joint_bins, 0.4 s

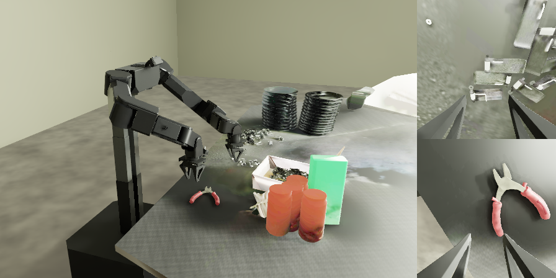R joints -80 55 105 -78 -63 45 56, 438 -349 88, 1 0 -100, 97 -25 1, 45. L joints 52 -7 -64 65 60 87 -77, 498 83 21, 1 0 -100, 61 -79 0, 59. Camera 994 -1665 787, -32 88 -34, 94 34 0

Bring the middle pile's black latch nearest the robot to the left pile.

128 128 128 128 128 128 128 118 127 128 128 127 141 128 141 150
